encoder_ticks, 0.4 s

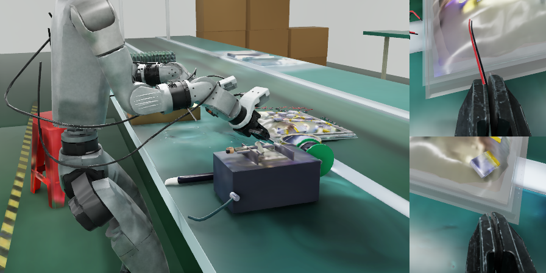R joints -30 -2 -3 13 -10 42 20, 395 -115 21, 76 24 -61, 32 -95 3, 0. L joints -34 22 -23 10 -36 43 18, 396 91 17, 77 -15 -62, -21 -98 -2, 0. Camera -52 -1109 337, 27 92 -28, 96 -28 -2
1711,2021,2009,2195,1935,2530,2276,0,1663,2295,1786,2163,1633,2541,2256,0

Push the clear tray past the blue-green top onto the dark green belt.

1696,2024,2000,2222,1938,2515,2268,0,1650,2294,1790,2172,1630,2544,2257,0
